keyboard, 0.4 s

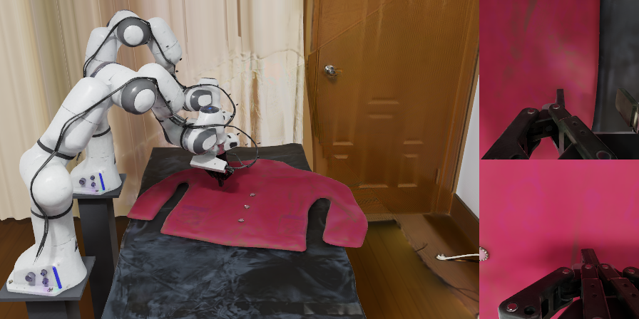R -72 901 1788, 10 97 24, -92 0 39, 0. L -109 904 2042, 6 99 -14, -39 16 91, 56. Camera 952, 0 41 91, 100 0 0

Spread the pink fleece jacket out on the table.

R> f9 x1 L> f8 x1
